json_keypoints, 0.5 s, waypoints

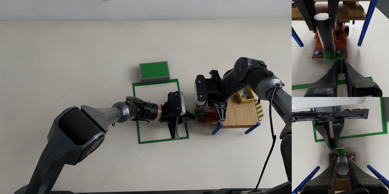R 306 -200 104, -1 29 -96, 100 0 -1, 22. L 280 -158 36, 1 -87 -49, -100 -2 1, 13. Camera 3 3 850, 41 -1 -91, -2 -100 0
{"right": {"points": [306.8, -234.7, 218.9, 285.2, -200.4, 104.1, 326.9, -200.3, 103.9]}, "left": {"points": [278.8, -54.0, 95.2, 264.1, -158.6, 36.0, 296.7, -158.0, 35.8]}}

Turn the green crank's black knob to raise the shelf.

{"right": {"points": [306.7, -234.7, 218.9, 296.1, -200.3, 104.0, 316.1, -200.3, 103.9]}, "left": {"points": [278.5, -45.0, 100.1, 255.7, -149.6, 40.8, 303.9, -148.9, 40.4]}}
